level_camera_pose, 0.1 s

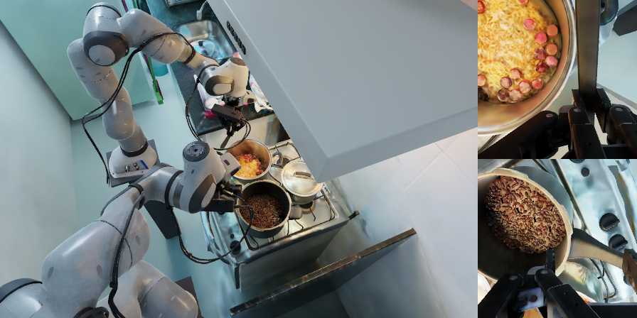R -55 926 455, 17 98 10, -98 16 12, 60. L -50 1028 829, -12 97 -20, -91 -3 42, 15. Camera 1223, -1 83 56, 100 1 0
R486732364517598510402516512060 L487757457488597480409497542015

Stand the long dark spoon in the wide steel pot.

R490730358515598510402513516060 L487756451486597478412498548000
